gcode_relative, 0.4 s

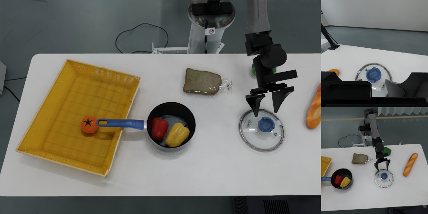R 606 85 82, 92 13 -38, 14 -99 0, 73. Camera 904 -319 853, -40 3 -91, 6 100 0

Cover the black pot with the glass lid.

G91 G1 X25.7 Y4.3 Z-24.5 A0.3 B1.3 C0.1 S74.0
